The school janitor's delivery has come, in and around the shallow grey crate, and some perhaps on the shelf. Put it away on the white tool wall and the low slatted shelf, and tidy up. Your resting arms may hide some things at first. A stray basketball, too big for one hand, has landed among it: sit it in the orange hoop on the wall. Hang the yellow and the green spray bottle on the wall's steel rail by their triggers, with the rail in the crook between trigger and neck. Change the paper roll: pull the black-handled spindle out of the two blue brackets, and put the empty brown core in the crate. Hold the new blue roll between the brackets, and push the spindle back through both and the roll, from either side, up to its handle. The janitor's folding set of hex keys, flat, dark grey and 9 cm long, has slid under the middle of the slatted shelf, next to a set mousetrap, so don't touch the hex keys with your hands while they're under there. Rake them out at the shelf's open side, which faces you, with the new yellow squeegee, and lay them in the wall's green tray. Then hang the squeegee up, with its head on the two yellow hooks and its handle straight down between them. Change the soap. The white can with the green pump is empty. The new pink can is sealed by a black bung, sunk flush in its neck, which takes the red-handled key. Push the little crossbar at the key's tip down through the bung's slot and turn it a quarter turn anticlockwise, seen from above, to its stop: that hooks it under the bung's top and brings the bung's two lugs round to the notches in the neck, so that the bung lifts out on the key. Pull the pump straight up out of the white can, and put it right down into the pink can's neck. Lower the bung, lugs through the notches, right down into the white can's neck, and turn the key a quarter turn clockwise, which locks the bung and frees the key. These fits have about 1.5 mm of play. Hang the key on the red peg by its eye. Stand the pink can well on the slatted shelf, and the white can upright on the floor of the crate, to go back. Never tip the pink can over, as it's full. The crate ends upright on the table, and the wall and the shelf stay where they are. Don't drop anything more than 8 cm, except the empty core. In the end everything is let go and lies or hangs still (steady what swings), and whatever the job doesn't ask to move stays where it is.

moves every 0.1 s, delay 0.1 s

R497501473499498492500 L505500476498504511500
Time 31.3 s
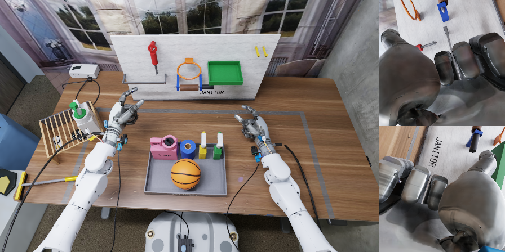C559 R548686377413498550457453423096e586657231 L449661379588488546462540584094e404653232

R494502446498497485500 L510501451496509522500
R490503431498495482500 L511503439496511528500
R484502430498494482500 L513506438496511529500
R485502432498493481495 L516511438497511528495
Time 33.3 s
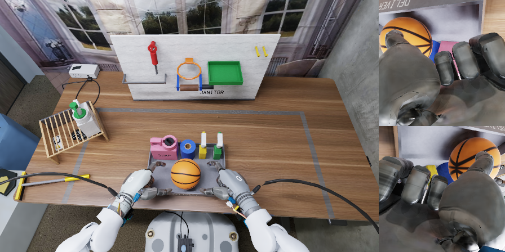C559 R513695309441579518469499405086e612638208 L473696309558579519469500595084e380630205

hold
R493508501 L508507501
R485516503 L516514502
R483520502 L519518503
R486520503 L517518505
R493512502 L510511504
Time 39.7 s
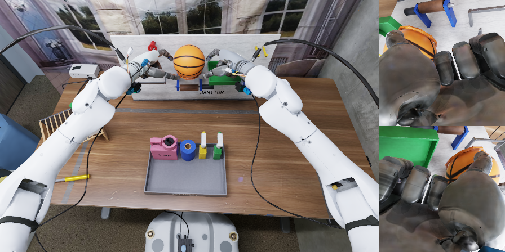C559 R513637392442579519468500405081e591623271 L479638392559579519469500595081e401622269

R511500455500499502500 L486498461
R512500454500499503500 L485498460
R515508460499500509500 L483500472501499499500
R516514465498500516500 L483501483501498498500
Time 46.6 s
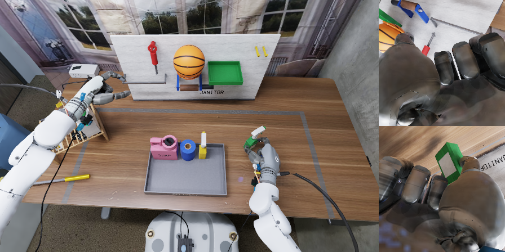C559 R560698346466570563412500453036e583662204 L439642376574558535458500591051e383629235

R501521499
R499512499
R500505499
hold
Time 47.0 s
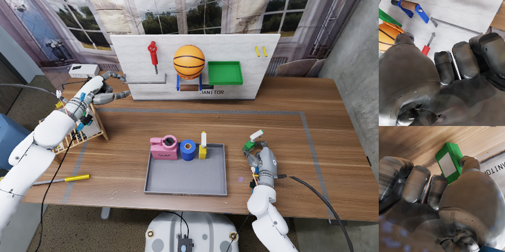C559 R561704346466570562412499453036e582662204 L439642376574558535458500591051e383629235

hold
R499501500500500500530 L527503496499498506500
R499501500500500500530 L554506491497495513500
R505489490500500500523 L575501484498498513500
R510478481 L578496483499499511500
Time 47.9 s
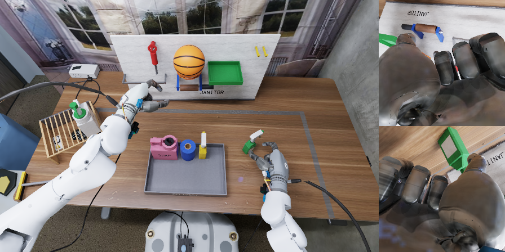C559 R566690338458567561414493449059e589657194 L480646366552577537449493586045e397635253

R519451501507496507495 L576505480500503502500
R515456507506498505500 L576508479500504500500
R507458519507500504500 L572515479500505497500
R505457528508502501500 L571519479500506495500
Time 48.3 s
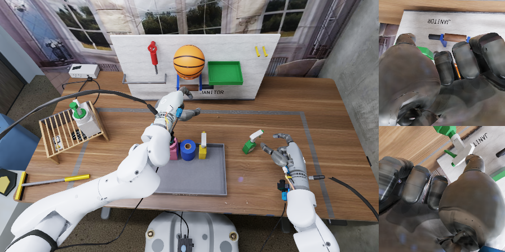C559 R571674339450558565417490445053e593653192 L504648360552577536451492587045e412640263

R500456541510505498500 L566527478500507492500
R496457550510506496500 L565532478500508490500
R493475532506503498500 L559540478501509487500
R496491511 L557543478501510485500
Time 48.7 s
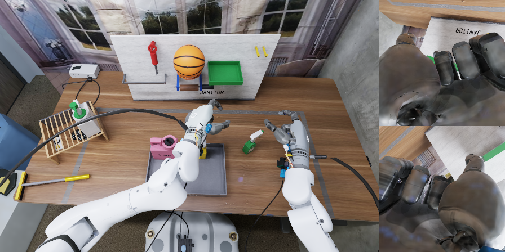C559 R571656356457550575414501450053e591657205 L533658351567567532461495592045e425650257

R499503501 L551551479501511484500
R500502500 L549554480502512482500
L526538487500507489500
L507521494498501498500
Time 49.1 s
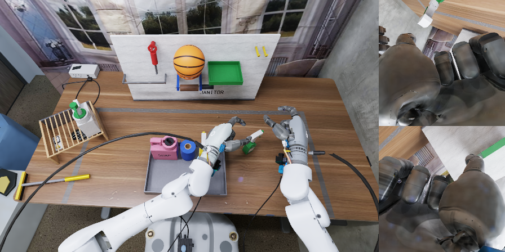C559 R571657356457550575414500450053e591657207 L550675344584550522474500597045e430657249

hold
L502498500
hold
hold
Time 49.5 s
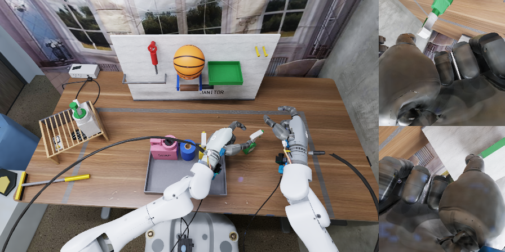C559 R571657356457550575414500450053e591657207 L550675344583550522474500597045e431658248

hold
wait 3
L511506504500502500500
L522511508500503500500
L526513508
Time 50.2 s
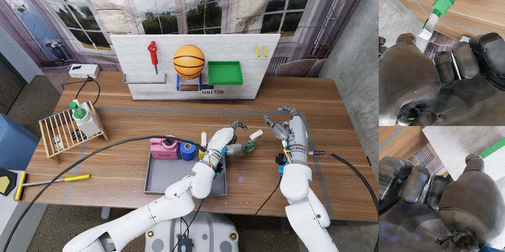C559 R571657356457550575414500450053e591657207 L554678346584550521475500597045e434657249

L525512507
L515507503
L505502501
L500500501500500500460
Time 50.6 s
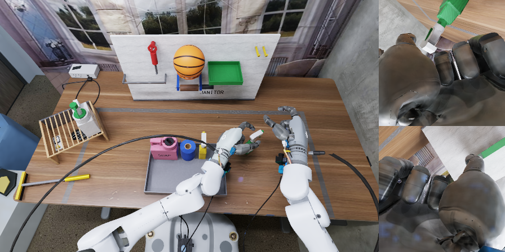C559 R571657356457550575414500450053e591657207 L560681347584550520476501597045e440657251

L500500501500500500460
L500499501500501500485
L500499501500501500487
L499499501500500500487
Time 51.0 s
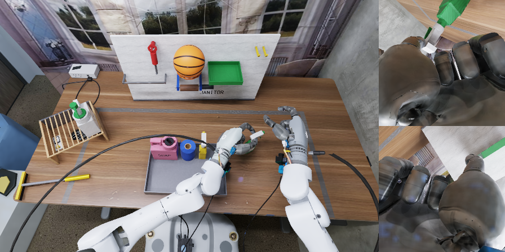C559 R571657356457550575414500450053e591657207 L560681347584550520477501597016e440657251

L499500501500500500487
L499493500
L500485500
L500479501
L500478501
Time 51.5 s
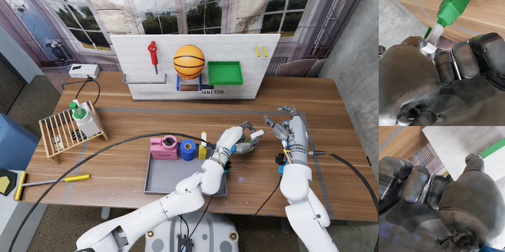C559 R571657356457550575414500450053e591657207 L560678347584550520477501597016e440656252

L499486501
L500494501
hold
hold
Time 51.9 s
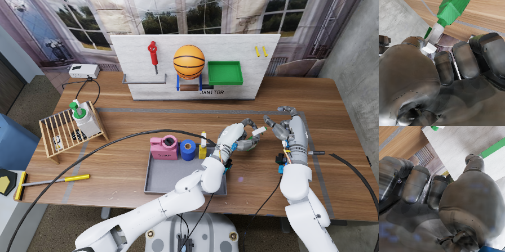C559 R571657356457550575414500450053e591657207 L560673347584550520477500597016e439656253

L479490517496494502490
L459481534491488504490
L445471540492485504490
L443469535494485504490
L441474527495484504490
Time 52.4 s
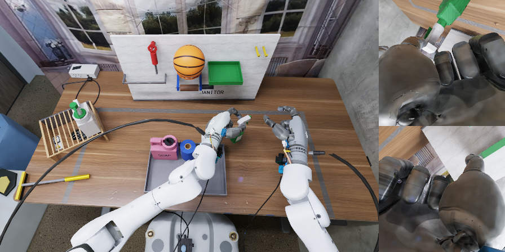C559 R571657356457550575414500450053e591657207 L544668359577558527461509592016e437654255

L439476523495484504490
L437478519497483503490
L435480517499483503490
L434484512500483503490
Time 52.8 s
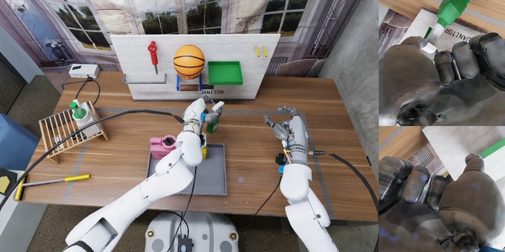C559 R571657356457550575414500450053e591657207 L516659369564565542438511578016e434653256

L433488509500482503490
L433491508502481502490
L434493507503481501490
L434498505504480500490
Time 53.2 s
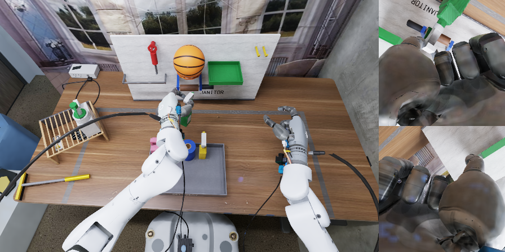C559 R571657356457550575414500450053e591657207 L488654373548565559419506559015e434655253

L433500506506479500490
L438505507507478498490
L442509509507478497490
L454512509506482496490
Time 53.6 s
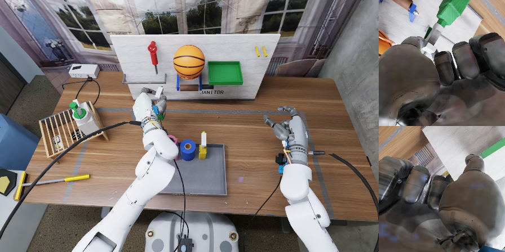C559 R571657356457550575414500450053e591657207 L462653377527557578405502532015e438659247

L463512510506485496490
L476510514504489497490
L486508518502493498490
L494503528501497499490
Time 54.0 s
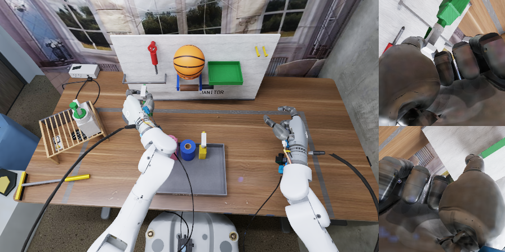C559 R571657356457550575414500450053e591657207 L452657383516551584401504516015e445659247

L497499537e514486526
L498498525e511490517
L500498509
hold
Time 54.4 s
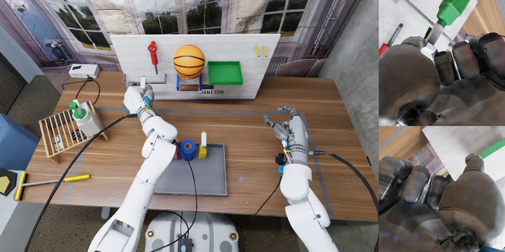C559 R571657356457550575414500450053e591657207 L451657392515551585401504515015e449656252

hold
hold
L501500509
L501500517
L501498521
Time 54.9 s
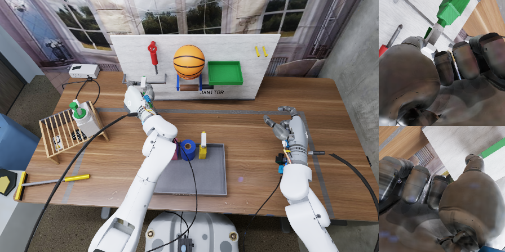C559 R571657356457550575414500450053e591657207 L451657395516551585401505516015e449654254

L501498521
L500498513
L500498504e506496504
L500507501501499500490e506501498
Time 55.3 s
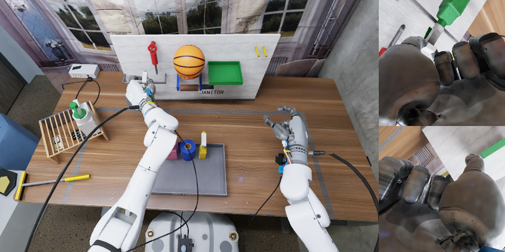C559 R571657356457550575414500450053e591657207 L451657401515551585401504515015e450651259

L501518500502499499490
L500525500506500500490
L499524501510500500490
L499525500511500501490
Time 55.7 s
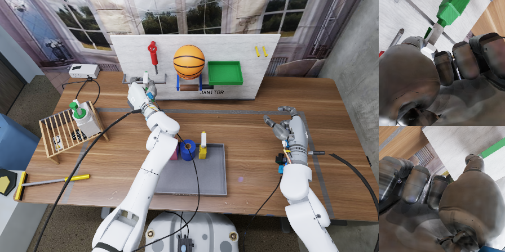C559 R571657356457550575414500450053e591657207 L452660402516543589401504515015e452652257

L497523500511499501490
L498516499506500501490e505499500
L499508500e505500499
L500502500
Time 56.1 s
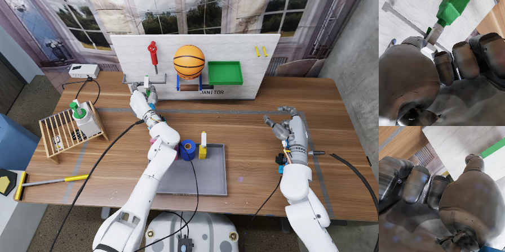C559 R571657356457550575414500450053e591657207 L451667402515532594401501516015e452653256

L500502499
hold
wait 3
R478515494497489495500 L500501500500500500527
R457529488493478489500 L500501500500500500527
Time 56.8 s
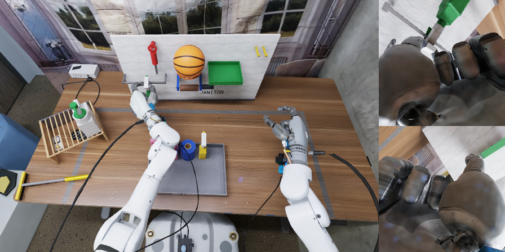C559 R568658356453552572417502445053e594655207 L451667402515532594401501516018e453653255

R449538484491474487505 L499497489500500500519
R449536484492474487505 L497494479
R448536484493474487505 L495493473
R448535485493474487500 L495494472e503515469
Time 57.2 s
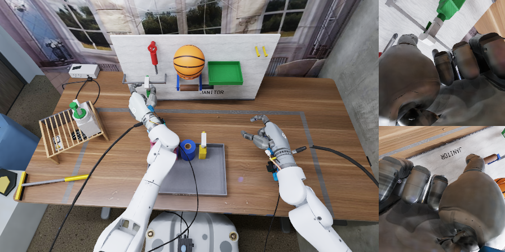C559 R546674349443569544444506417056e604647211 L450664396515532594401501515037e452656250

R448536486492474487500 L498496483e506508480
R449535486492473487500 L498502493
R448534487493473487500 L499502499
R449534487493474487500
